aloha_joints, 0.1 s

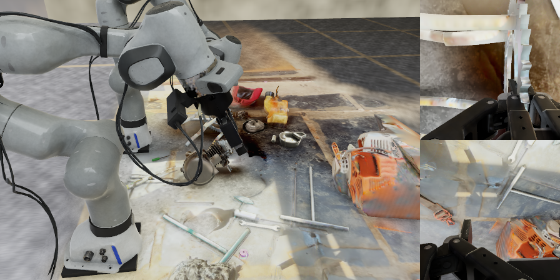R joints -3 -64 -7 -162 -2 125 -7, 343 -349 385, 45 3 -89, -2 100 2, 88. L joints -7 -6 10 -148 16 133 28, 398 359 141, -14 17 -98, 59 80 6, 7. Camera 204 -957 770, 10 85 -52, 99 -11 0
[-0.118, -0.110, 0.176, -2.588, 0.274, 2.323, 0.496, 0.08, -0.055, -1.108, -0.116, -2.824, -0.027, 2.178, -0.115, 1.00]

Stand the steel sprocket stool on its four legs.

[-0.120, -0.168, 0.175, -2.570, 0.268, 2.249, 0.509, 0.00, -0.055, -1.108, -0.116, -2.824, -0.027, 2.178, -0.115, 1.00]
